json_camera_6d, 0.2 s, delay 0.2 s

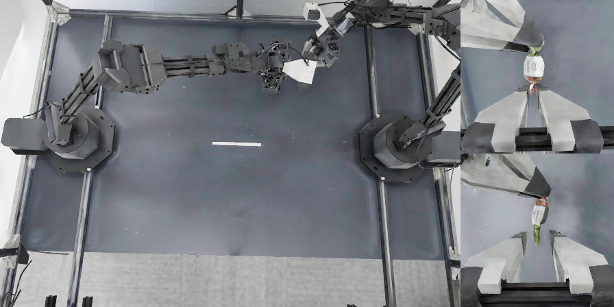R 213 -256 921, -60 60 53, 0 -66 75, 25. L 155 -260 922, 41 -18 89, -19 94 28, 6. Camera 899, 1 -22 -98
{"right": {"position": [0.213, -0.256, 0.921], "rotation": [-0.797, -0.453, -0.399, 0.003, -0.663, 0.749], "gripper": 0.025}, "left": {"position": [0.155, -0.260, 0.922], "rotation": [0.890, 0.285, -0.356, -0.191, 0.942, 0.277], "gripper": 0.006}}

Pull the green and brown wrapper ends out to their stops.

{"right": {"position": [0.213, -0.244, 0.929], "rotation": [-0.802, -0.449, -0.395, -0.002, -0.659, 0.752], "gripper": 0.024}, "left": {"position": [0.155, -0.260, 0.921], "rotation": [0.889, 0.284, -0.359, -0.188, 0.942, 0.278], "gripper": 0.000}}
